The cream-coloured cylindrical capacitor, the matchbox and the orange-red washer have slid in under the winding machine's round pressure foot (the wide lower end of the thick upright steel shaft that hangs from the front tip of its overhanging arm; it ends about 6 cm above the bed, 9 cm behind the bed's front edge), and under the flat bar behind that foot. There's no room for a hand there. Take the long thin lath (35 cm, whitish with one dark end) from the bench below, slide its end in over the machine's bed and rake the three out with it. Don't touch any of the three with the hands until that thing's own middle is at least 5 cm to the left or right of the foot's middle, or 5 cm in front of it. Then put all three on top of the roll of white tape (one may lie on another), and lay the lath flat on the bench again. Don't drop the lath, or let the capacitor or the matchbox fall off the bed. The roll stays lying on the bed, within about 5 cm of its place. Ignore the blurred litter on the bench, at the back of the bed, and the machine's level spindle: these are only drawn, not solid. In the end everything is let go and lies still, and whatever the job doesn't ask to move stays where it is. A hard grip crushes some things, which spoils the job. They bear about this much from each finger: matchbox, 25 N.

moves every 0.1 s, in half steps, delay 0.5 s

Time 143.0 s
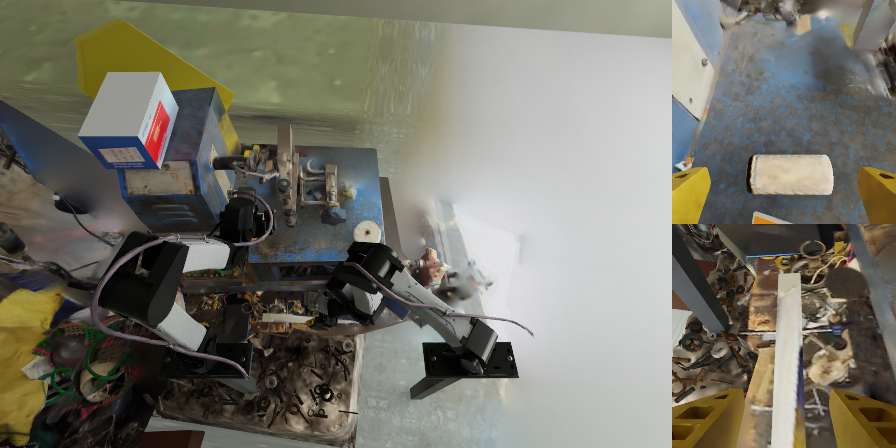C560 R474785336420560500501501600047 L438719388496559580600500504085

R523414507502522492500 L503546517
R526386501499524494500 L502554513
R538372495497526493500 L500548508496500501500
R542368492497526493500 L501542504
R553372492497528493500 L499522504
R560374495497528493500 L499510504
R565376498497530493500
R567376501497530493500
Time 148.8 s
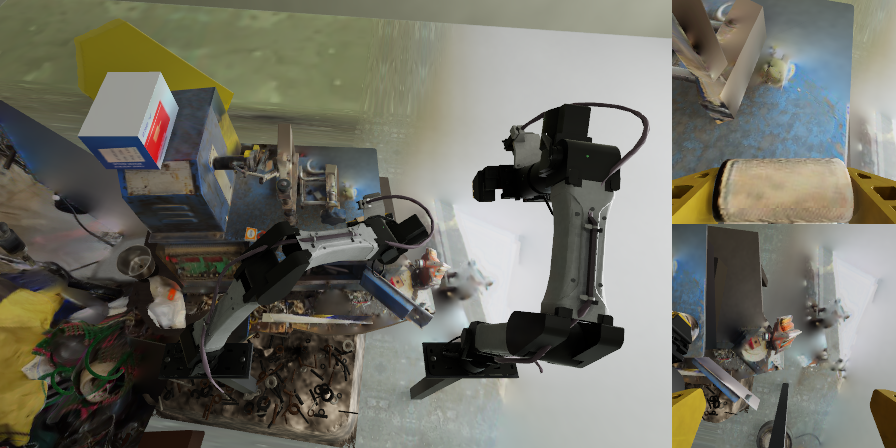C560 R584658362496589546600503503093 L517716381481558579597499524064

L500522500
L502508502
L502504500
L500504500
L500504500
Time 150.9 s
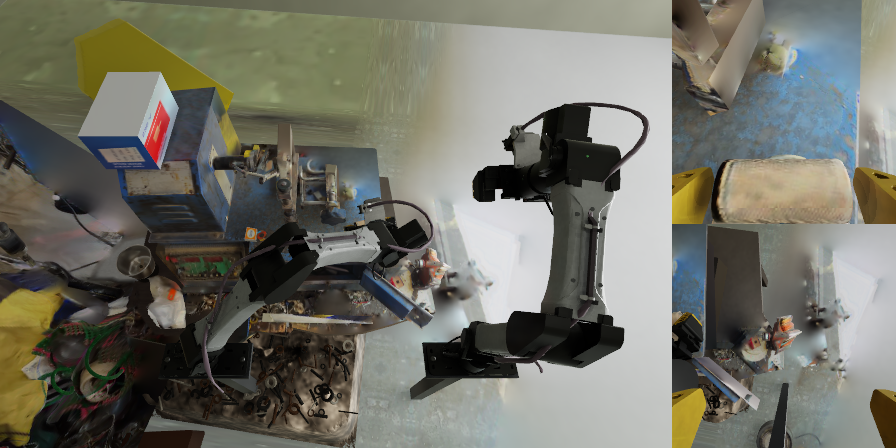C560 R584658362496589546600503503093 L517722381479558579597502524080

hold
hold
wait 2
L502488500502500498500
L506478499503500494500
L506472499503502494500
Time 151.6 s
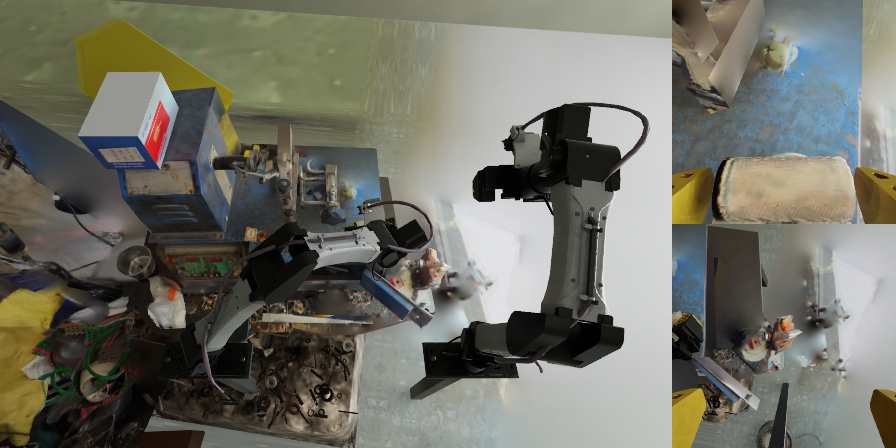C560 R584658362496589546600503503093 L517723381479559578597502524080

L507466497503502494500
L508446479503504494500
L513426462505504495500
L511418423505506493500
L516416387506510489500
L492428370506514489493
L465440375506514489493
L414454416506512491492
L384464455506512489495
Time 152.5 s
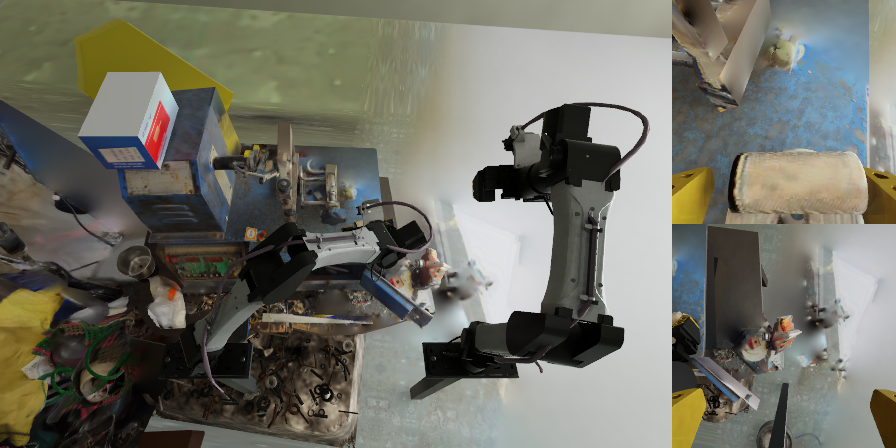C560 R584658362496589546600503503093 L516721378478559577597505524080

L364470476503512494493
L356478485500516502494
L356488486497518504493
L358496485495522507495
L367502481493528507493
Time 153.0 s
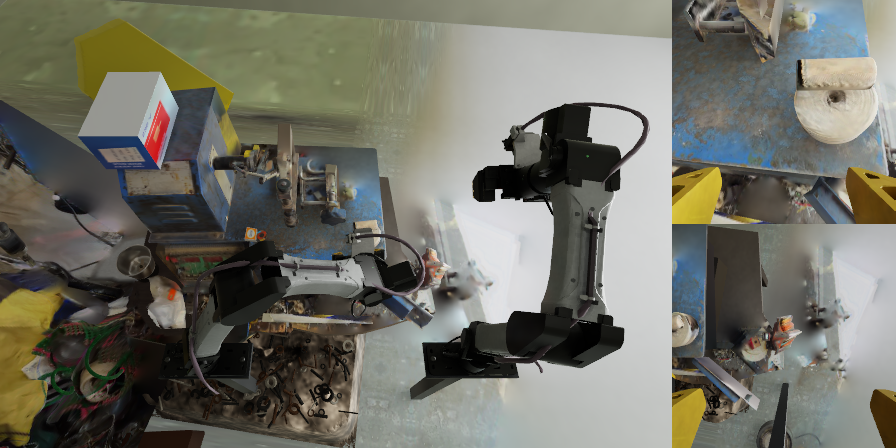C560 R584658362496589546600503503093 L507716355487560579599504513070

L378508478491534506495
L389506493496532501494
L400502509503530496500
L416508543506520503500
L430518566506512509500
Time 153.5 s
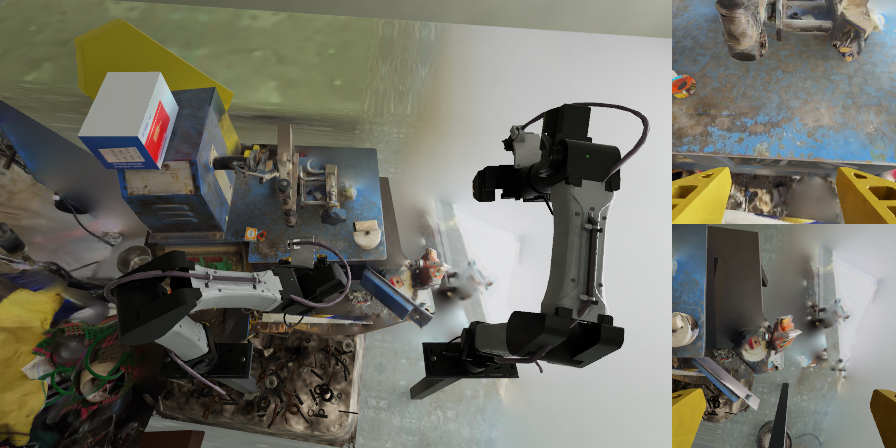C560 R584658362496589546600503503093 L474715351495560580600499507059

L453528564499508516500
L465538546492508519500
L490522522493510513500
L502506511499510506500
L511494504502510500500
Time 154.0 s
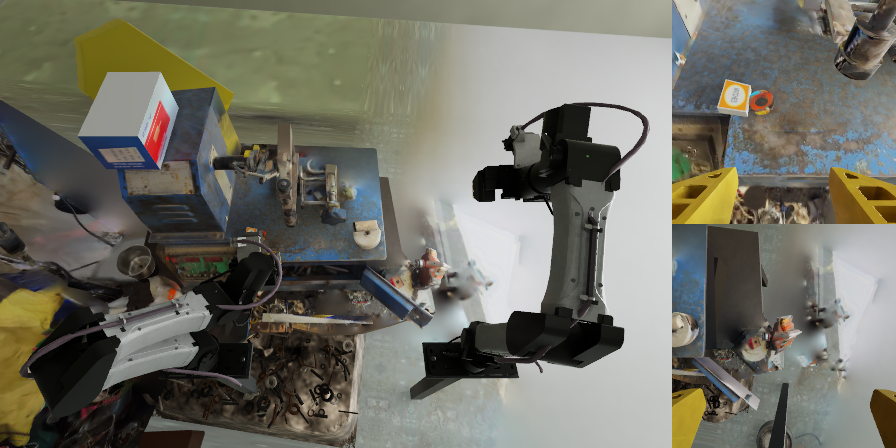C560 R584658362496589546600503503093 L448715356503556583600491502052

L509494504502508500500
L508494502
L506494501
L506494503
L504494503
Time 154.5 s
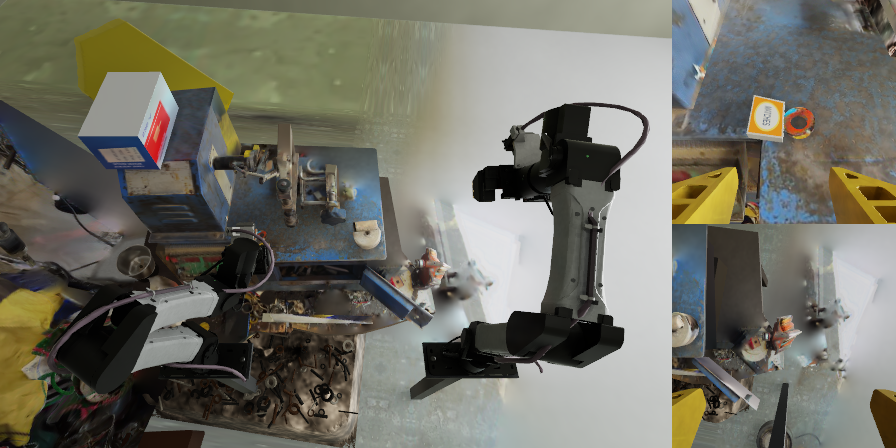C560 R584658362496589546600503503093 L441721364498558581600500503052

L502494502
L502494502
L502494502
L502496502
hold
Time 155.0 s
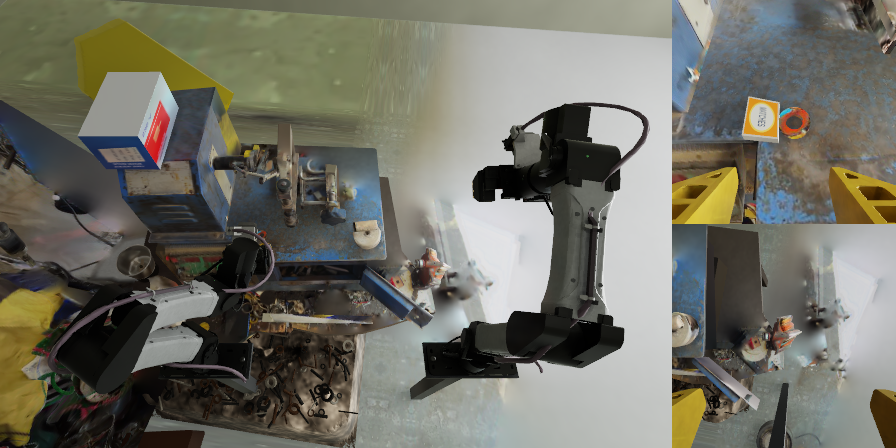C560 R584658362496589546600503503093 L442721364500559581600500500052

hold
L506510513
L510524524502500498500
L510552522496502501500
L509568516489504504500
L505560517487504506500
L504542523489502504500
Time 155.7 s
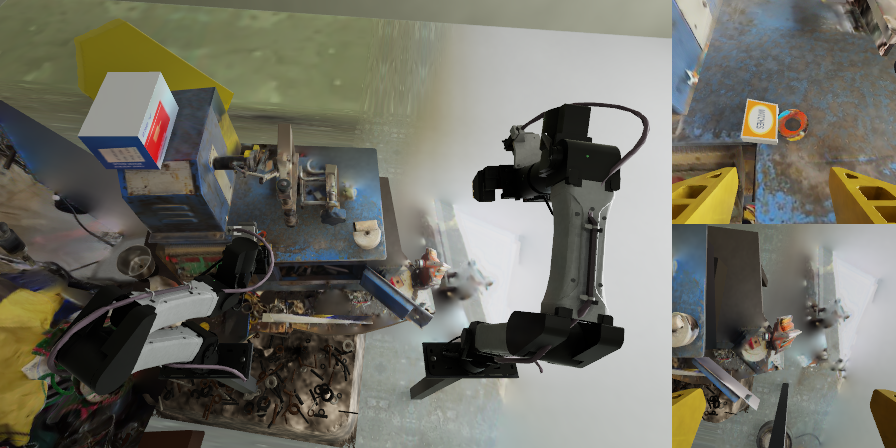C560 R584658362496589546600503503093 L442720365501557582600499499052

L507516540
L511500551
L507498550502500500500
L503500547
L504500533
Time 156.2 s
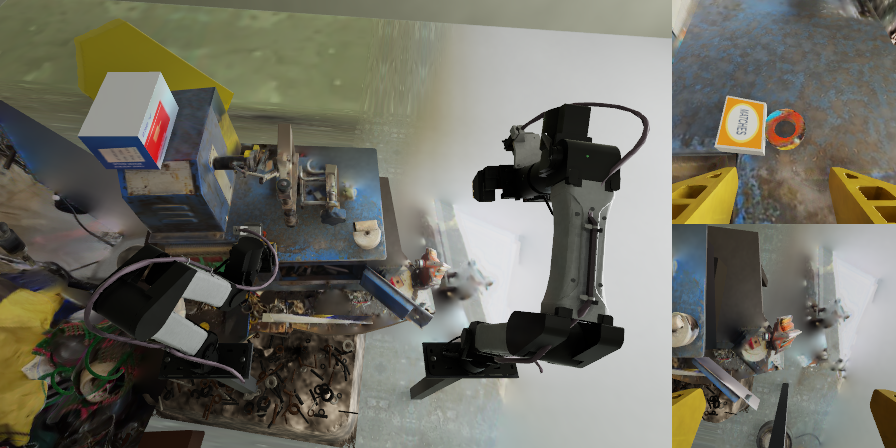C560 R584658362496589546600503503093 L443729369501559581600500499052

L504500521
L506500511
L506500511
L506500511
L506500511
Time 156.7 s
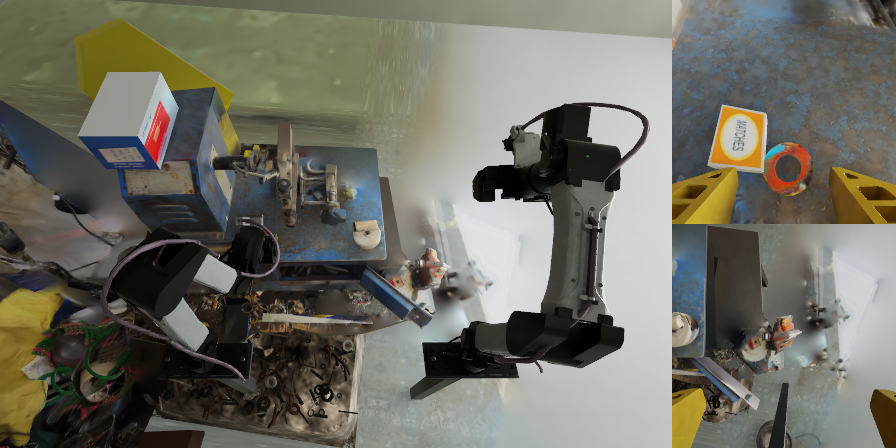C560 R584658362496589546600503503093 L443730376500559580600500500052

L504502509
L501502504
hold
hold
hold
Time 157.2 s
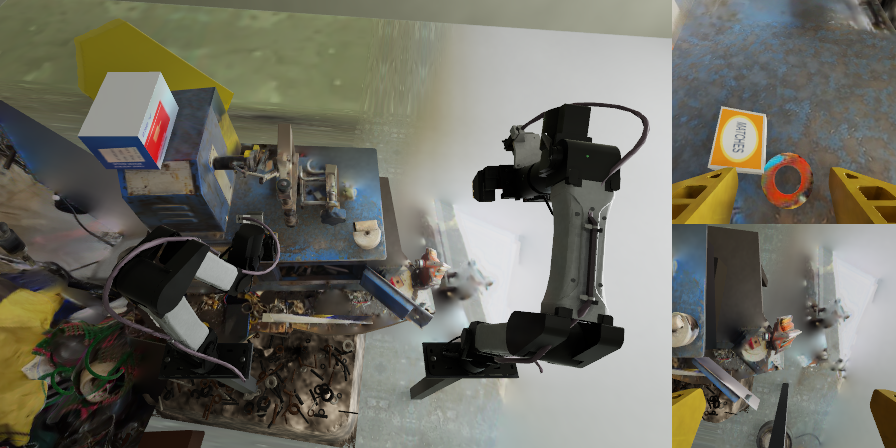C560 R584658362496589546600503503093 L444730377500559581600500499052

L500506498
L501514496
L499514494
L498512491
L498506491
L498506489
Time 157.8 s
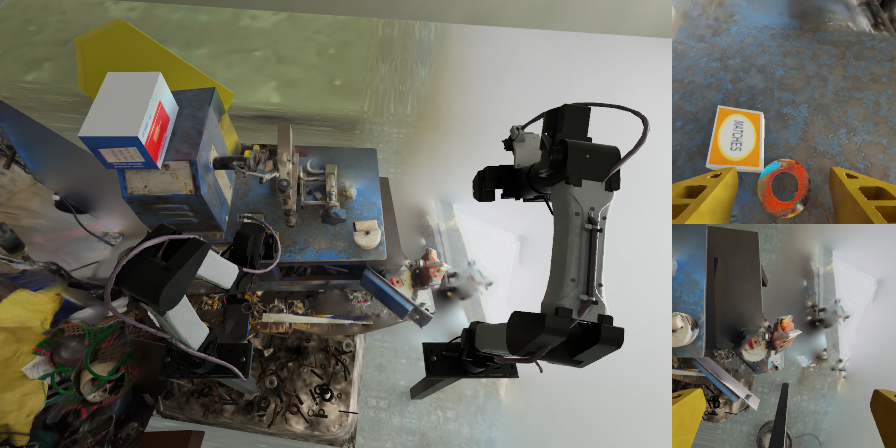C560 R584658362496589546600503503093 L444730378501559581600500499052

L498506489498498502471
L498506491498498502471
L498506491498498502487
L496506491
L496506491
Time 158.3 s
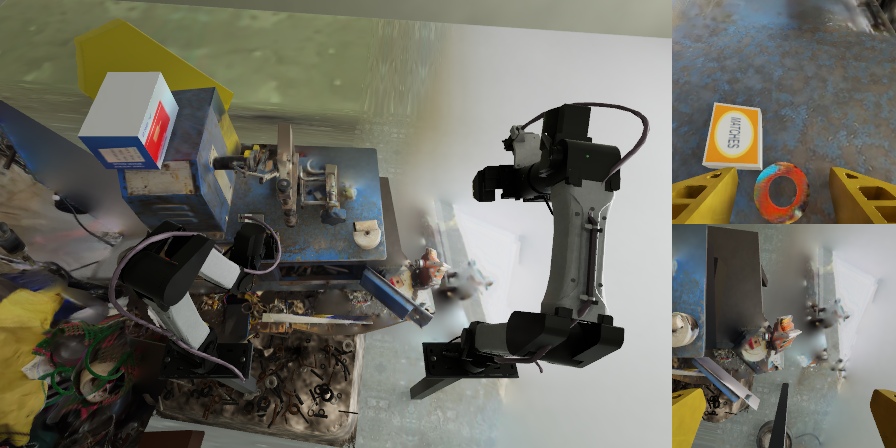C560 R584658362496589546600503503093 L444731379501559581600500499052

L495506493
L498488491500500500506
L498472491504500499500
L507450493507506495500
L518430501512512490500
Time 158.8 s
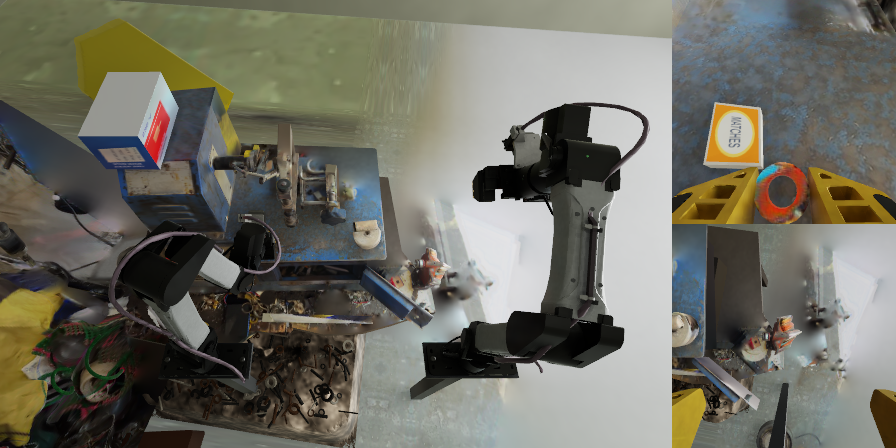C560 R584658362496589546600503503093 L444731379501559581600500499027

L497432516510508492500
L473446525503506496500
L459466531498502502500
L465464542502500502500
L486462540508504500500
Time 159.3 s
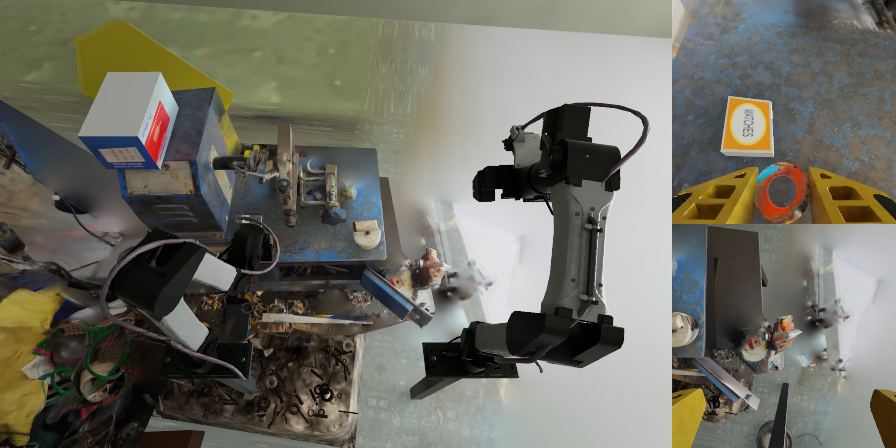C560 R584658362496589546600503503093 L443728377500559581600500500027

L500464531509506498500
L508470524509508498500
L510468524509506498500
L509466526511506498500
L509466526511504496500
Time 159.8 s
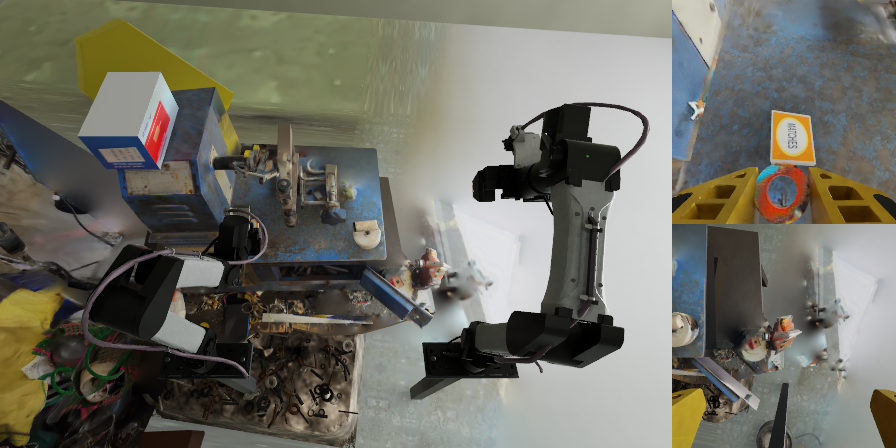C560 R584658362496589546600503503093 L435725378497563578600501503027

L506472520509504498500
L504480513507502497500
L503488507
L501494504
hold
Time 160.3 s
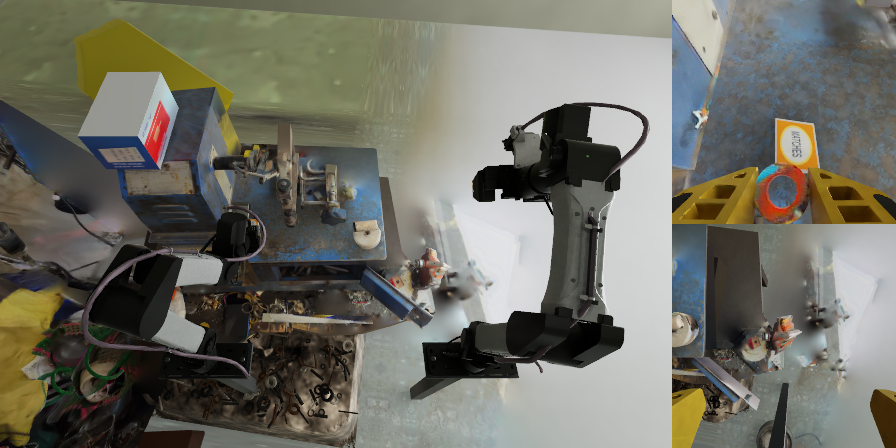C560 R584658362496589546600503503093 L435723379498562578600501502027

hold
hold
hold
hold
L502512513
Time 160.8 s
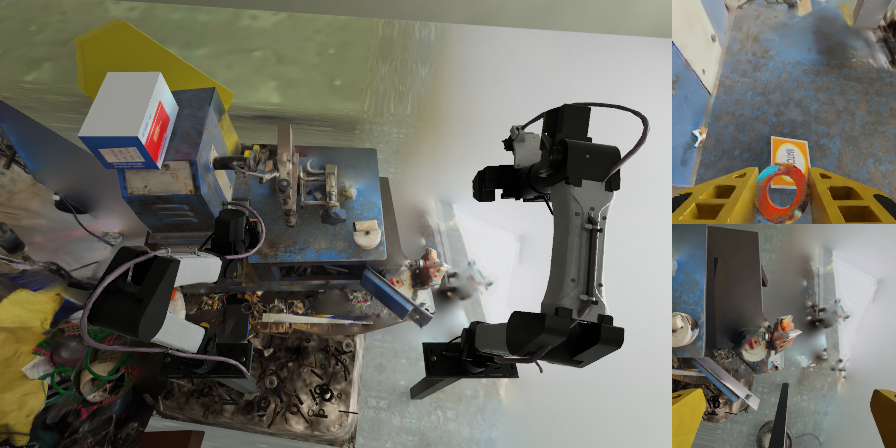C560 R584658362496589546600503503093 L436721381500560580600500500027

L503522525502500500500
L504542523
L502556513491500502500
L499554504491502502500
L500548502491502502500
L501538496491502502500
L502530492491500502500
L501520494
L501518494
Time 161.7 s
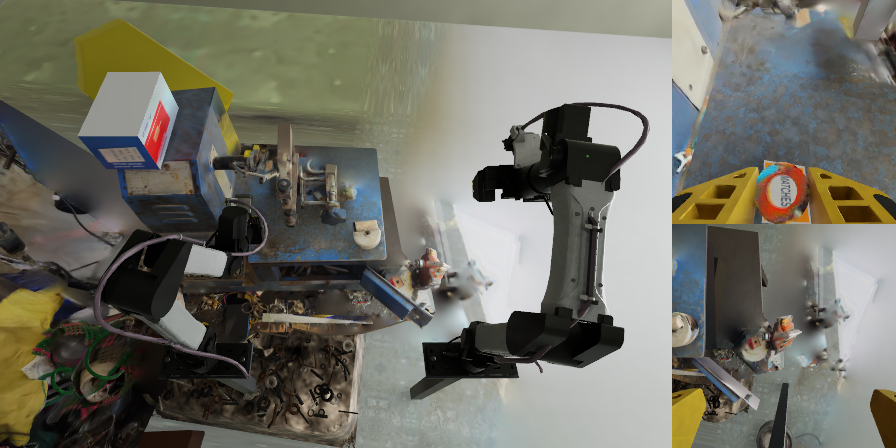C560 R584658362496589546600503503093 L437723387500556583600499501027

L501520494
L502520492
L502516492496502501518
L503510494498502500518
L503508494498502500510
L501508494
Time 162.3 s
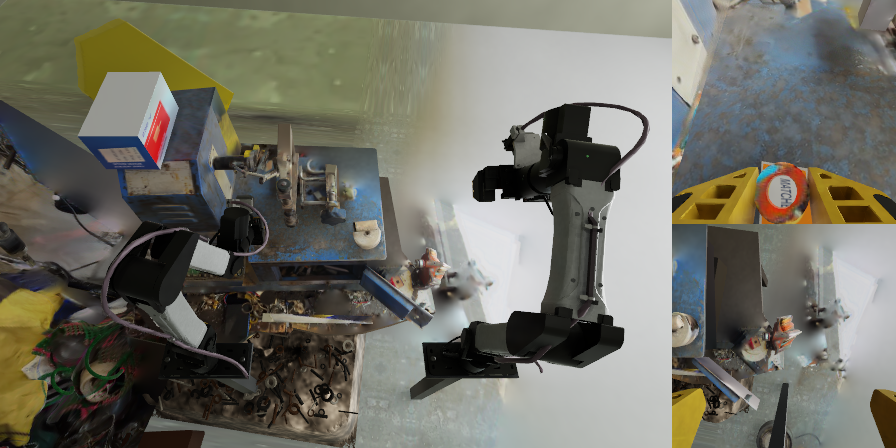C560 R584658362496589546600503503093 L437726387500558582600499500027

L499506494
L499506496
L499506494
L499504496
L499504496
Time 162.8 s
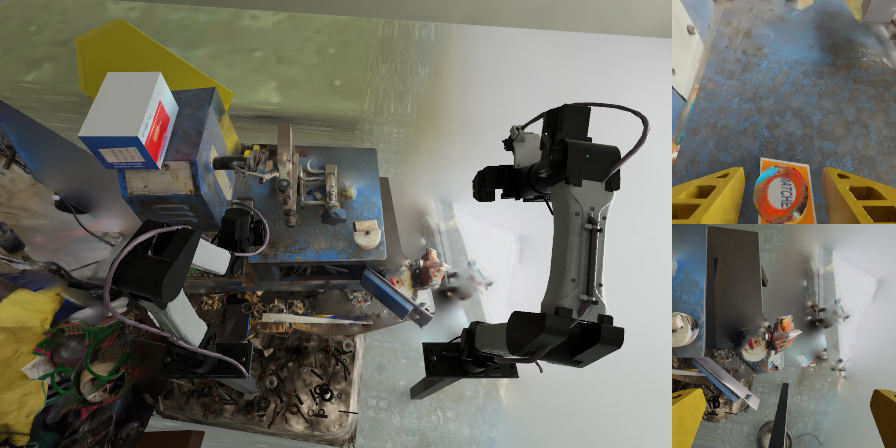C560 R584658362496589546600503503093 L437728387500558581600500500044

L499504496
L499504496
L499504496
L499504496
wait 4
L502502492
L501506484500504500500
L498508477
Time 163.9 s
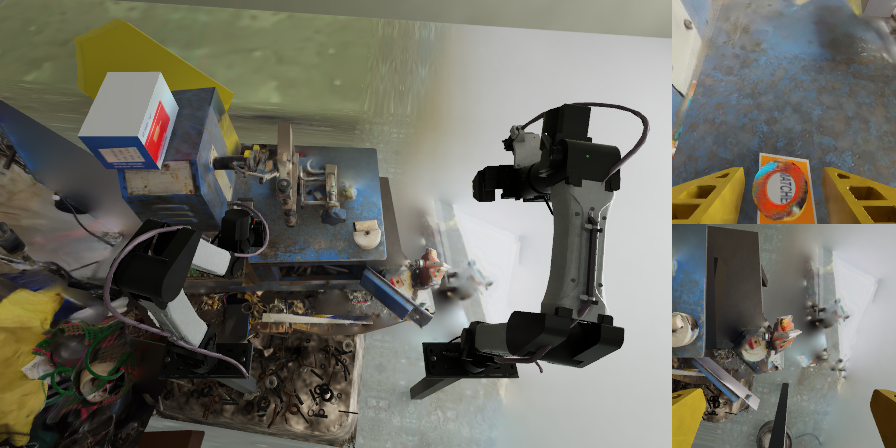C560 R584658362496589546600503503093 L437728386500559581600500500044

L498506477
L501502486
L502494498
L502492502
L504492503
L504492503502502500495
L504492503502502500495
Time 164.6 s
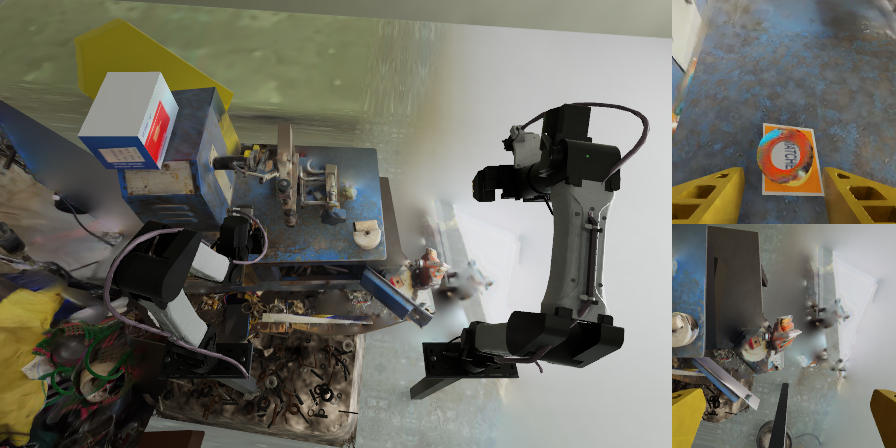C560 R584658362496589546600503503093 L436731382501560580600500499044

L503492505502502498494
L501492504502500498494
L501492504502500500494
L499492504502500500494
L499492504502500500494
L500494502502500500495
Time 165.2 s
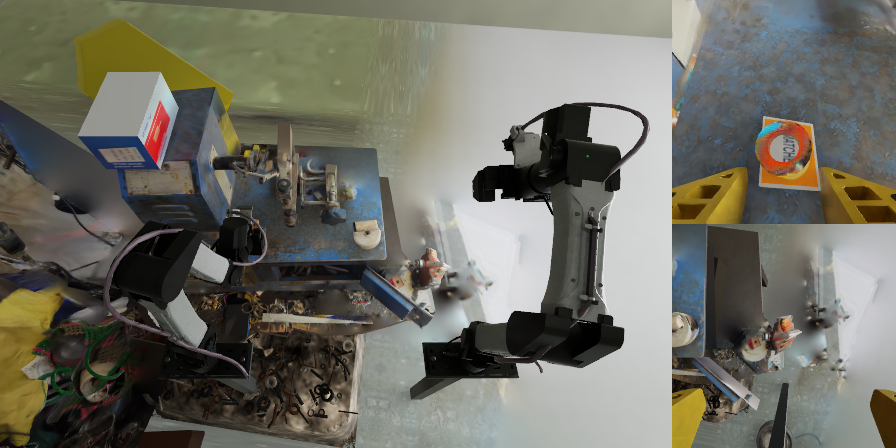C560 R584658362496589546600503503093 L436731382501560580600500498039

L500496502
hold
L500498502500500500507
L500490502502500498500
L499482504504498499500
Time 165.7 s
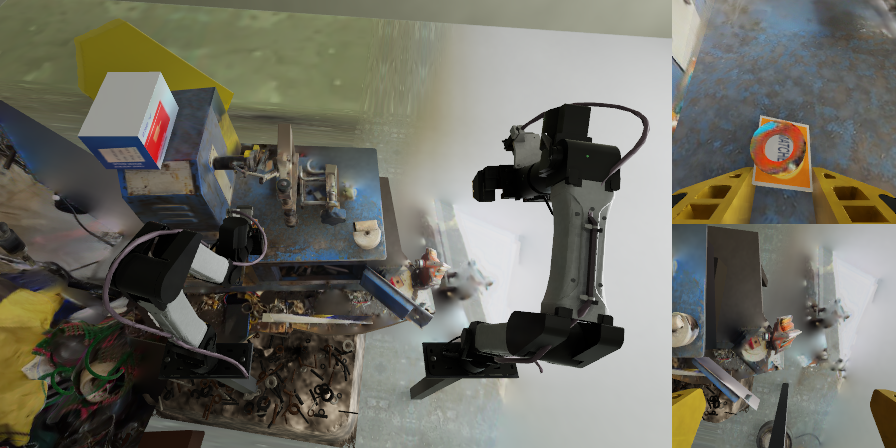C560 R584658362496589546600503503093 L436731382502560580600500498031

L481460494506486503500
L460446484505474507500
L487430461509470506500
L520430439509470504500
L559440424511474498500
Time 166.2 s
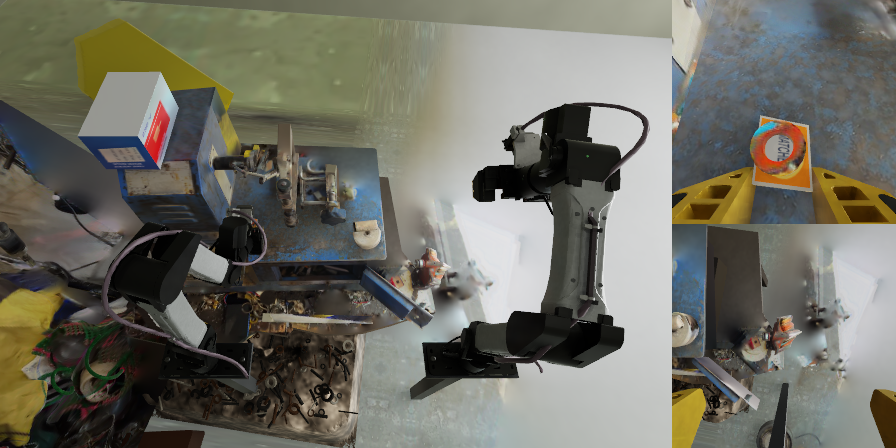C560 R584658362496589546600503503093 L436730382502559581600500498031

L574448423511472494500
L596454435512474490500
L614444457518474483500
L630446478518470481500
L635462485516468483500
